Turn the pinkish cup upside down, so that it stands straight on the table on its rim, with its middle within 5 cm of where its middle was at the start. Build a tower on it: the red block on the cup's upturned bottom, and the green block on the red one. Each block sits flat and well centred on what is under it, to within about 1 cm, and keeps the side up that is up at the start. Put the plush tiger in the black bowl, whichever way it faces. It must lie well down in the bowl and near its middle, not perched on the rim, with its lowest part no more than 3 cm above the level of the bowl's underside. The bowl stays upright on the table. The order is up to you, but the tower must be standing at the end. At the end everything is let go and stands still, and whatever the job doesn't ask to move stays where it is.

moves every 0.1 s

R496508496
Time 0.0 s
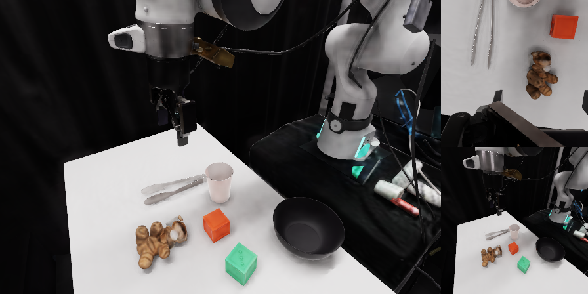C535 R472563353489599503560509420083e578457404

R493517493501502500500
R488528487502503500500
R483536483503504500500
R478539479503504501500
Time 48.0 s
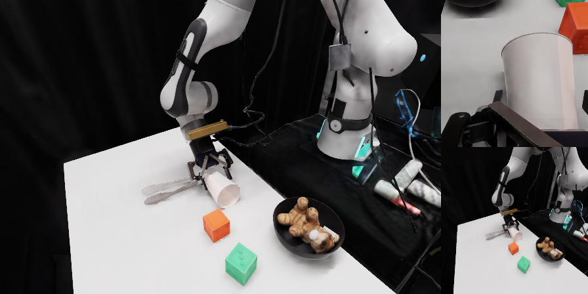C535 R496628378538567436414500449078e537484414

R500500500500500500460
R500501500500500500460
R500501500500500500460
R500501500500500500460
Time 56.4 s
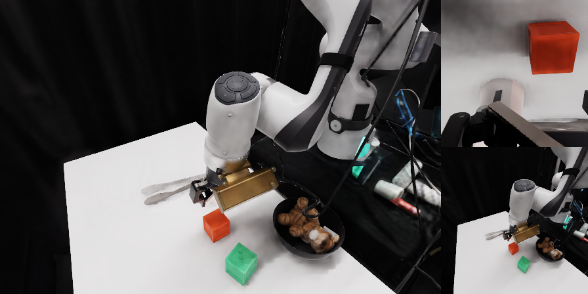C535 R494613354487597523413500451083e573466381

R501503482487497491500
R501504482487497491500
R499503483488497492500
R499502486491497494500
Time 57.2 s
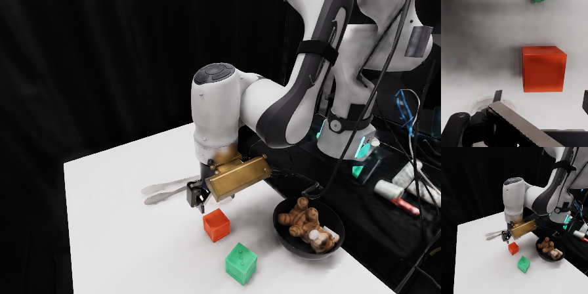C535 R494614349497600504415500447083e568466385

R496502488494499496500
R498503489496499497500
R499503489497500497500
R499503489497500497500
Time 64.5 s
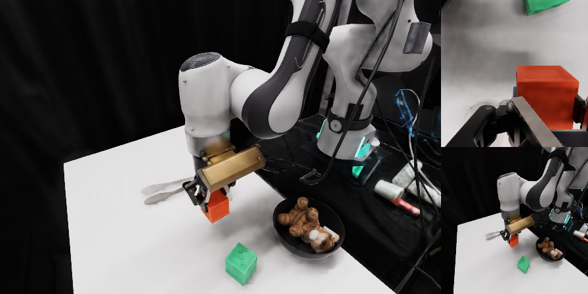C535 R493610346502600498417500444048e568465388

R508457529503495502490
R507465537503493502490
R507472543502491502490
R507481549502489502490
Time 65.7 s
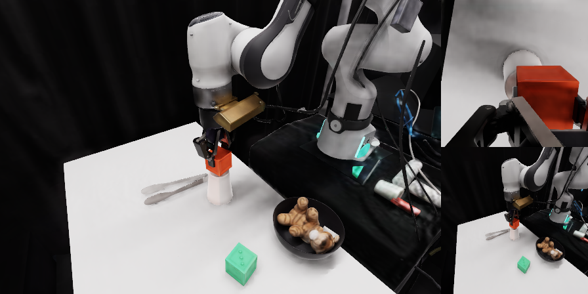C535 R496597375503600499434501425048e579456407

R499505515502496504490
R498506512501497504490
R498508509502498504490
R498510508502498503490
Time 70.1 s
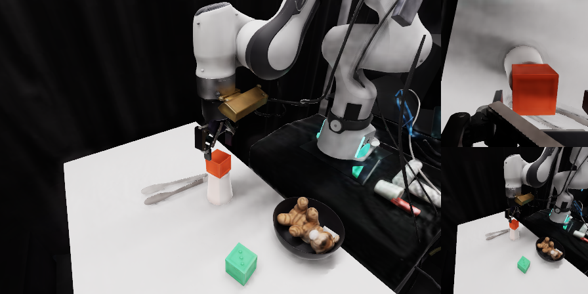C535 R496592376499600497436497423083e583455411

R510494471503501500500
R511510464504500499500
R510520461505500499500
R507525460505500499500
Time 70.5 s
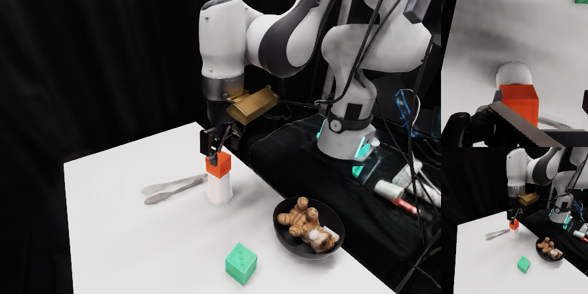C535 R501591366500600497437497422083e585454411

R503528459504501500500
R500530457504502500500
R499530456503502500500
R499530454503502500500
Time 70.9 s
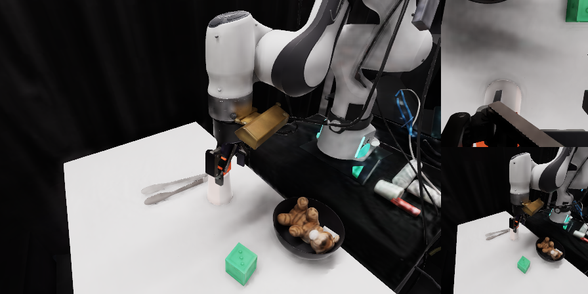C535 R504596354499600498437498422083e581456404

R499530454503502500500
R500530453503502500500
R500530453502502499500
R501530453
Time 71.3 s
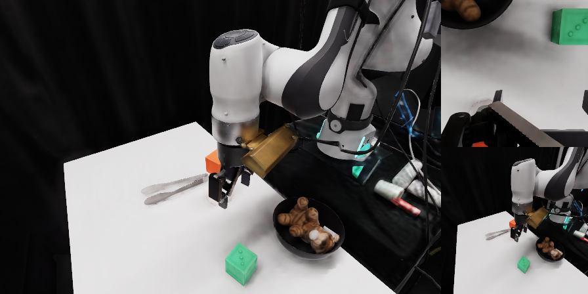C535 R506602342499600498437498422083e577459395

R501531453
R501530455
R499526464
R499524468
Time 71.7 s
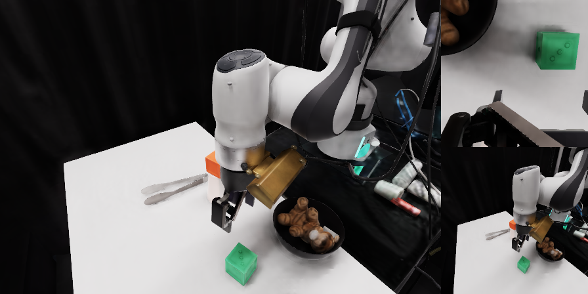C535 R507606332500600498437498422083e574462388

R499522472
R499521474
R500520476
R499519480
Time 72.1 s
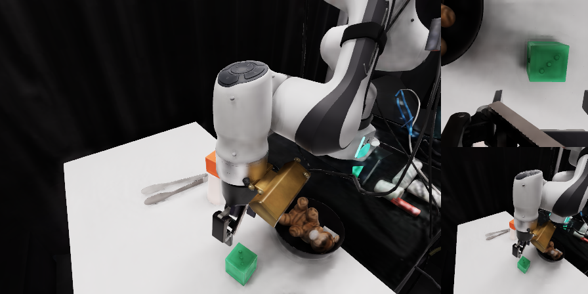C535 R508609326500600498437499422083e572465384

R499518482
R499517483
R500517484
R501517483
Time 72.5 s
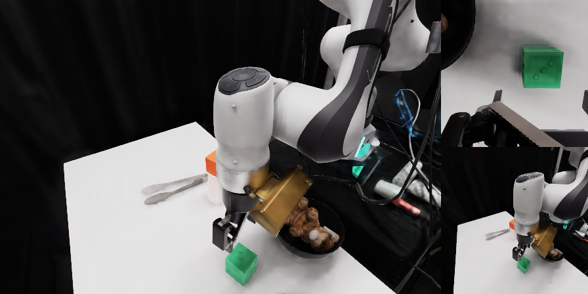C535 R508610323500600498437499422083e572466382

R501517483
R500517485
R500516488
R499515490
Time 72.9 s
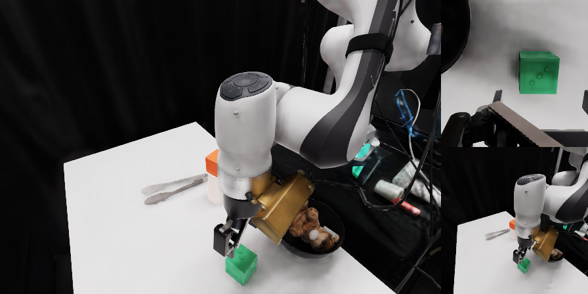C535 R508612321500600498437499422083e571467381

R499514492
R499513492
R499513492
R499512493
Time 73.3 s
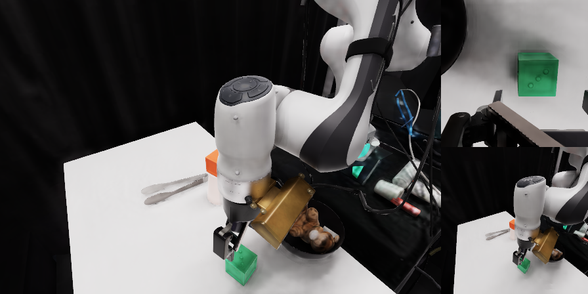C535 R508613320500600499436499423083e571468379

R499509495
R499505497
hold
R500497501
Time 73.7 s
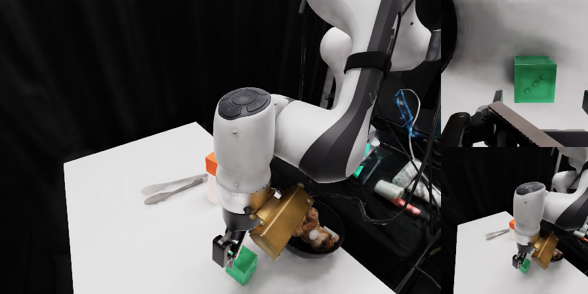C535 R508616318500600500436500423083e569470377

R501496501
R501496502
R501497502
R501497502
R501497502
R501497502
R501497502
R502497503
R502498503
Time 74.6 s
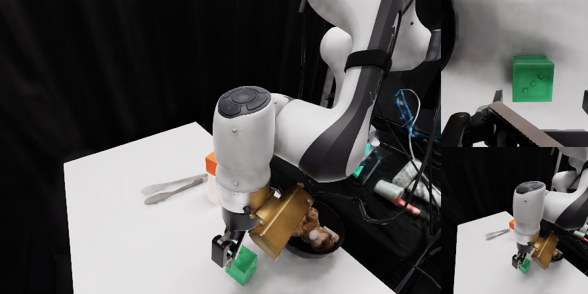C535 R507615318500600499436499423083e570470377

R502499503
R502500504
R502500504
R502500503
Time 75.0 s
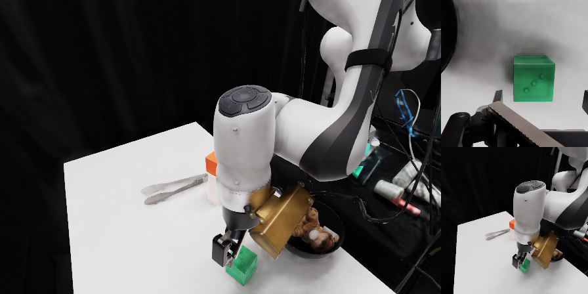C535 R508615318500600500436500423083e570470377

R501499502
hold
hold
hold
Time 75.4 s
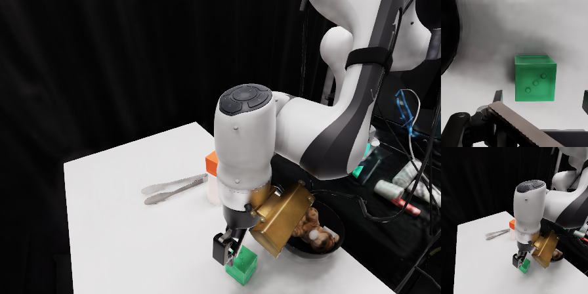C535 R508615319500600499436500423083e570470378

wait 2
R500510500
R499520500
R499527499
R498532497
R497534495
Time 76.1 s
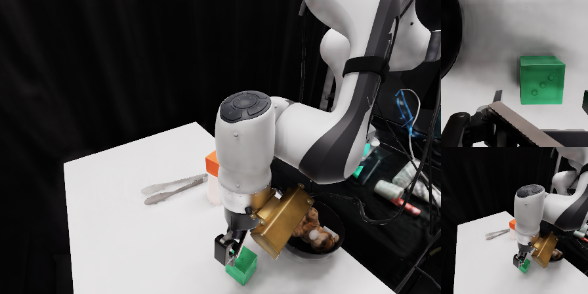C535 R509619320501600501435501424083e569471376

R496532494
R496526493
R495522492
R495519491
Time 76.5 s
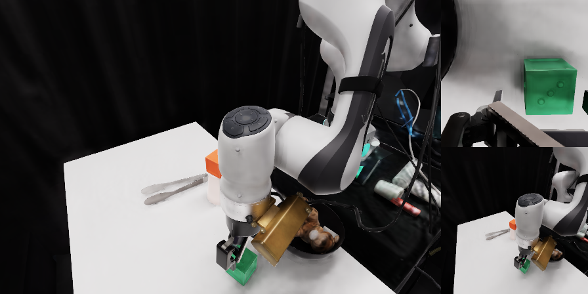C535 R510624321501600501435501424083e567473374

R495519491
R495520491
R495521492
R495519492
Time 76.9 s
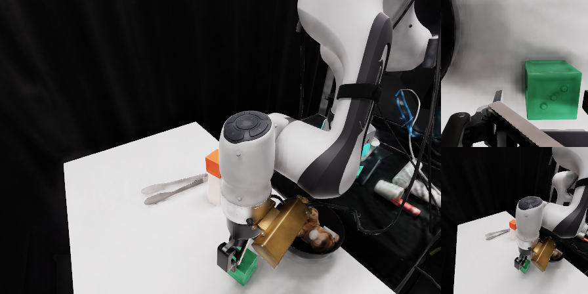C535 R510626321501600501435501424083e566474373

R494516491
R494513491
R494511490
R494510490
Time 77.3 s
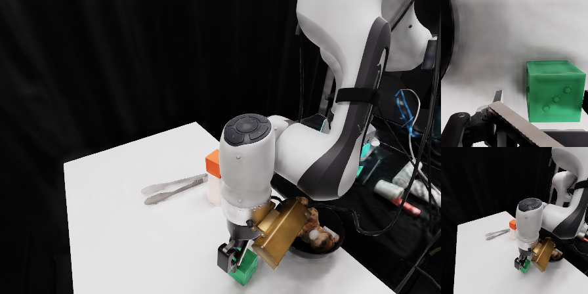C535 R510627321501600501435501424083e566475372

R494510490
R494510491
R495509494
R497506496
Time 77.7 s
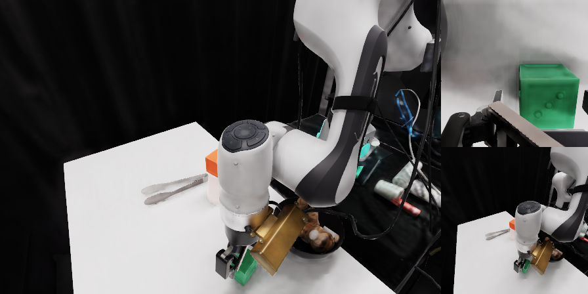C535 R509630319500600500436500423083e565477371

R499502498
hold
R501497500
R501496501
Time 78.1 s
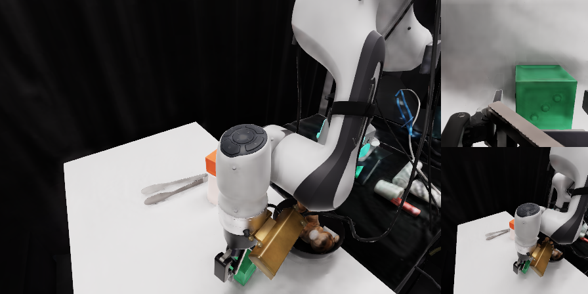C535 R508631319500600500436500423083e564478370

R501497502
R502497502
R502497502
R502497502
R502497502
R502497502
R502497502500500500460
R502497502500500500460
R502498502501500500460
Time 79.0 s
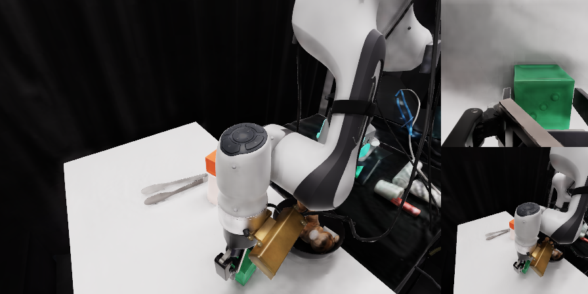C535 R508630318500600499436499423067e564478370

R502499503501500500460
R502499503501500500460
R502501503501500500460
R501501502501500500460
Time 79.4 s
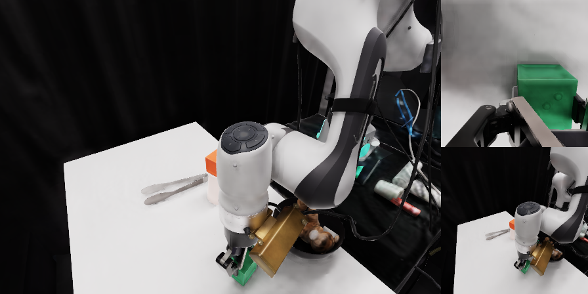C535 R508630319500600499436500423048e564478371

R501500501501500500460
hold
hold
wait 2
R502490503
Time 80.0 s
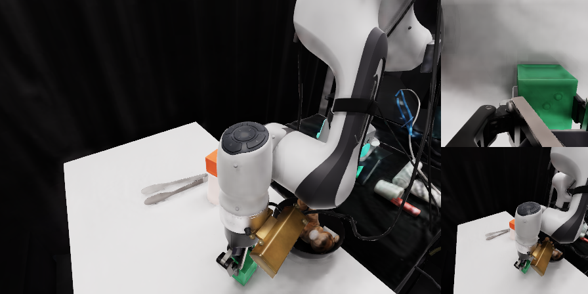C535 R509630319500600500436500423048e565477371

R503480506
R501466508
R499455510
R497448512
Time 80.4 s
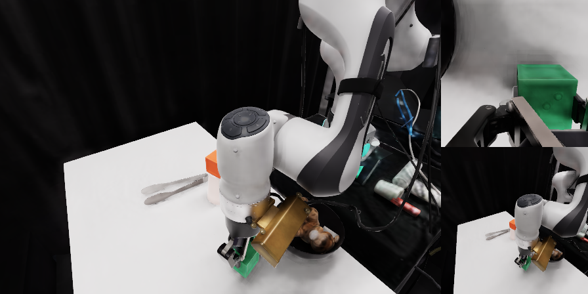C535 R509622321501600500436501423048e568473375

R496446513
R496447513
R496449513
R495451514
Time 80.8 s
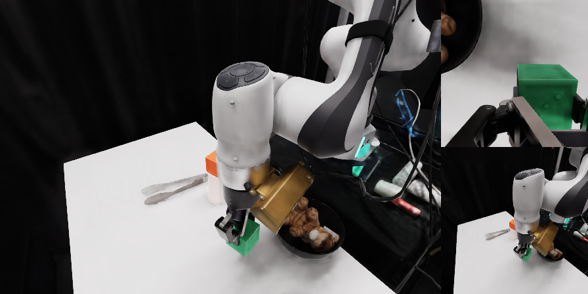C535 R509607325502600500436501423048e574465384

R494452515
R492454519
R491456523
R489461529
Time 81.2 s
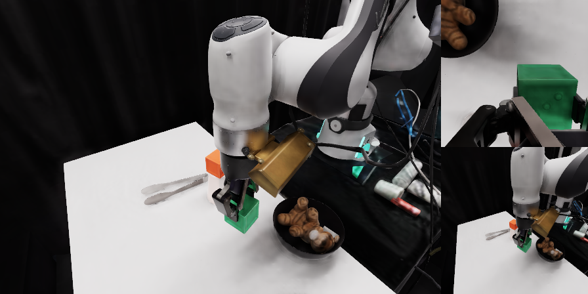C535 R508595329502600500436502423048e578460392

R487465534
R485472540
R483477544500499503490
R482483547499498503490
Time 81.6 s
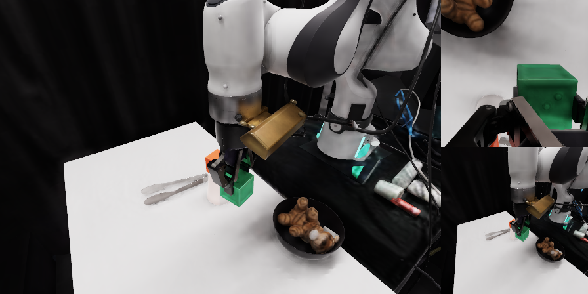C535 R506587341502600500435502424048e583456402

R482487548499498503490
R482489548500498503490
R482489548500498503490
R481488547500498503490
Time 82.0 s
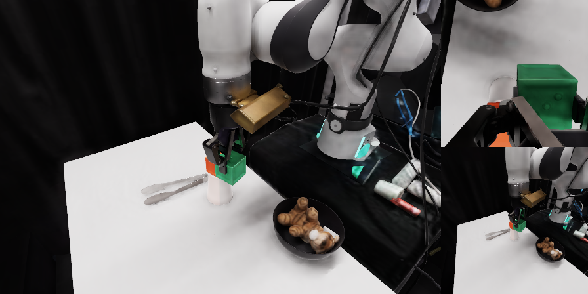C535 R503585356502600500435502424048e585454409

R481488547500498503490
R480487547500498503490
R481487544500498503490
R484488534500498503490
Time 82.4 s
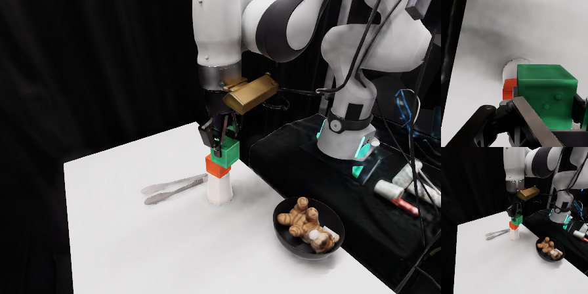C535 R500584369503600500435501424048e587454414

R485494528500498503490
R486498523500498504490
R486501521501498504490
R484501519501498504490
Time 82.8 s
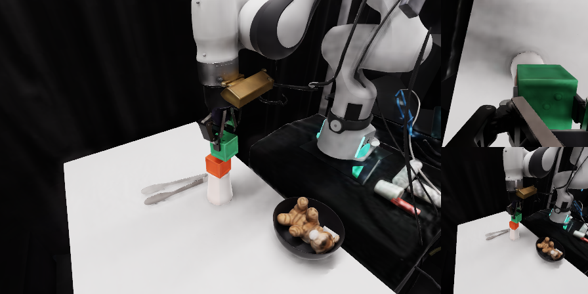C535 R500585376504600499435502424048e588453416

R484499514501498504490
R483500510500498505490
R483502506500499505490
R484505505500499505490
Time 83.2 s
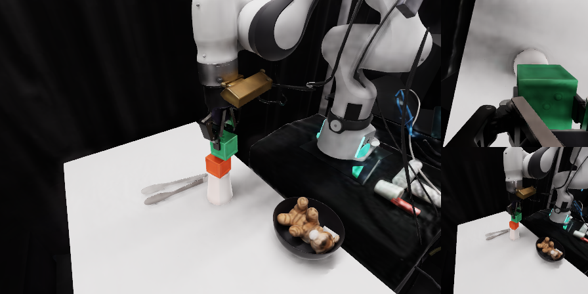C535 R500586378504600499435502424048e588453417

R484507505501499505490
R483508505501499504490
R482508505501499504490
R481506504501499504490
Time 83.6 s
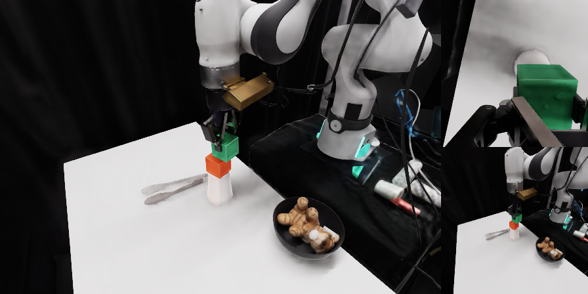C535 R501587378503600499435501424048e588453417

R481504504501499504490
R481503503501499504490
R481502503501499504490
R481502503501499504490
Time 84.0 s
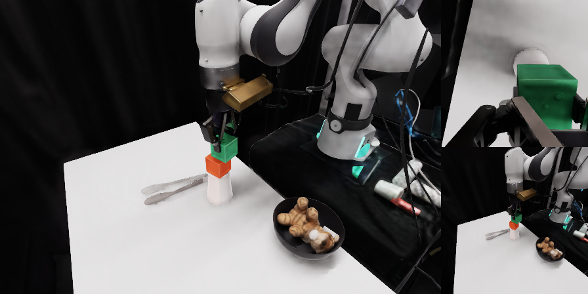C535 R499588378502600499435500424048e587454416

R484502503501499503490
R487501502
R491499500
R494498498
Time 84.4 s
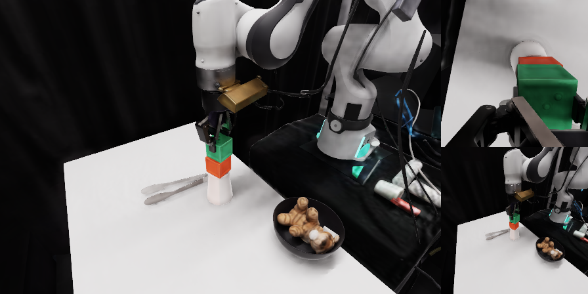C535 R496589379500600499436499423048e586454415

R497498498
hold
hold
R502499501
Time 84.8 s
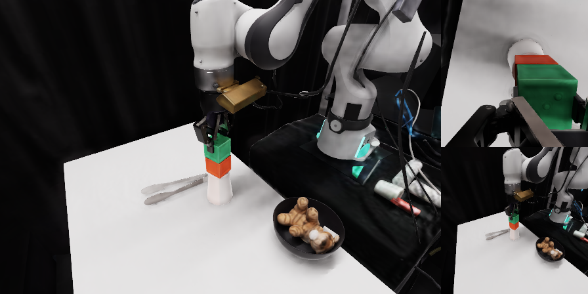C535 R495588379499600500436499423048e585454414

R502499501
R503499501
R503499501
R502499500
R502499500
R502499500
hold
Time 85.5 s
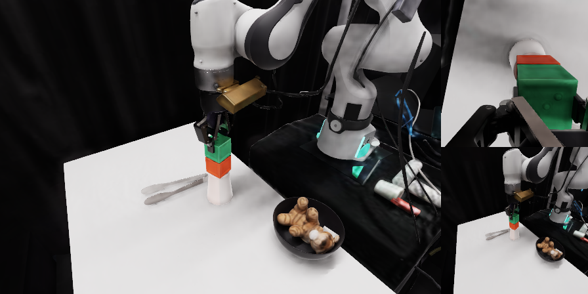C535 R496589379500600500436500423048e585454414

R501499500500500500536
R501499499500500500536
R501499499500500500536
R501498499500500500529
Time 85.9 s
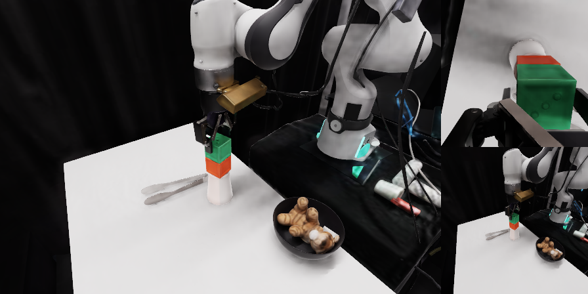C535 R496589379500600500436500423074e585454414

R501498500500500500516
hold
hold
hold
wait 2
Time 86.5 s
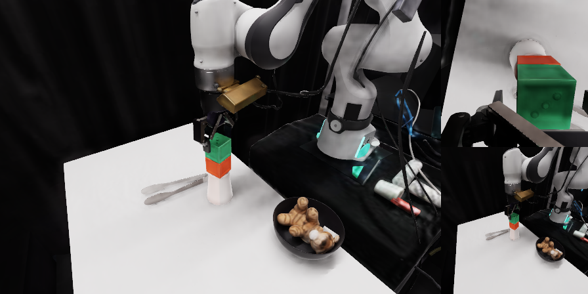C535 R496588379500600500436500423083e585454414

hold
hold
hold
R502494501
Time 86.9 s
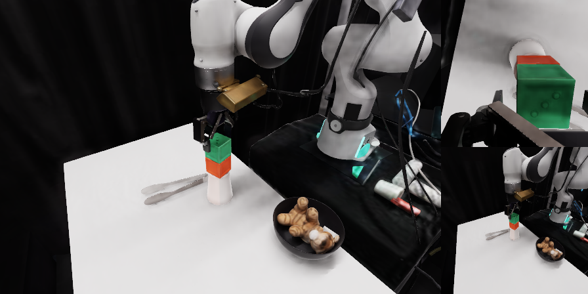C535 R496588379500600500436500423083e586454414

R505486501
R504474501
R503465500
R502460500
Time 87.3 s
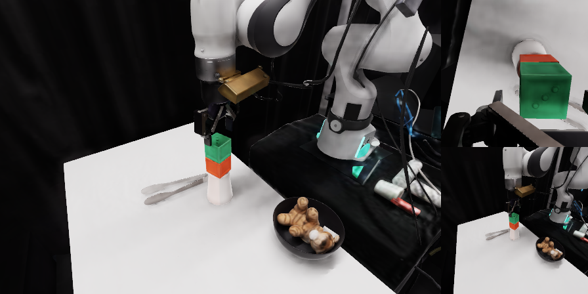C535 R497583379500600501436501423083e589453417

R501459500
R501465500
R500472499
R500484499
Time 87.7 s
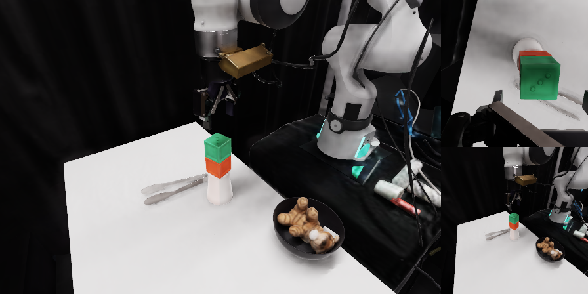C535 R497571380500600500436500423083e595453423

R499494499
hold
R499503498
R499503498
R499503498
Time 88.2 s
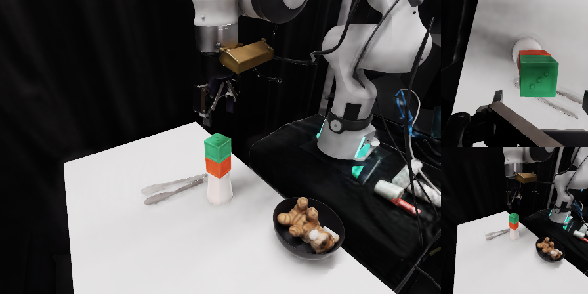C535 R497569380500600500436500423083e597453424

R498503499
R498503499
R498503500
R498503499
R498503499
R498503499
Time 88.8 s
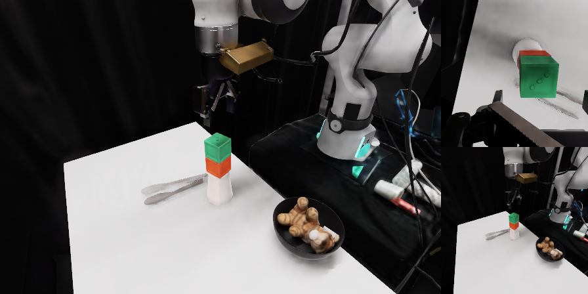C535 R498569380500600500436500423083e597453424

R498502499
R497500499
R497499499
R498499499
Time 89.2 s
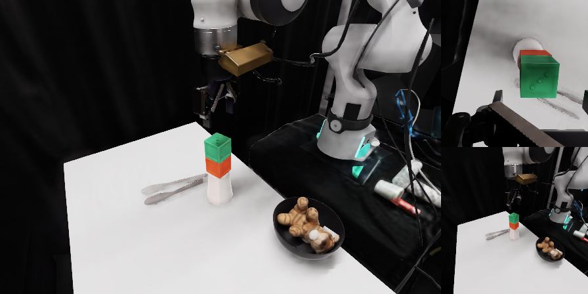C535 R497570380500600501436501423083e596453423

hold
hold
hold
hold
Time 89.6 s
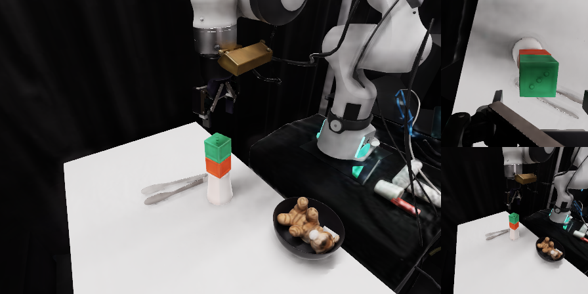C535 R497569380500600501436500423083e596453423

hold
hold
hold
hold
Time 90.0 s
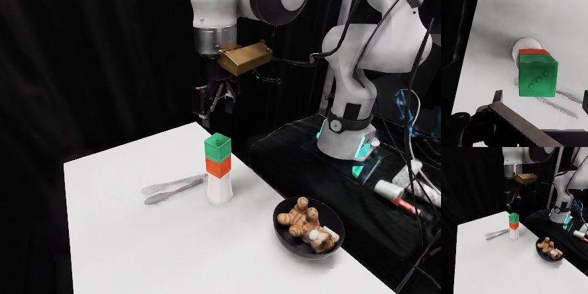C535 R497569380500600501436500423083e596453423

hold
hold
hold
hold
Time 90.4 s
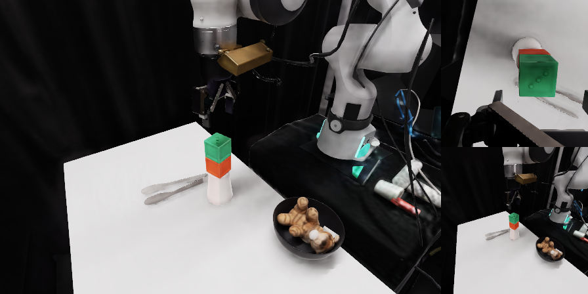C535 R497569380500600501436500423083e596453423

done
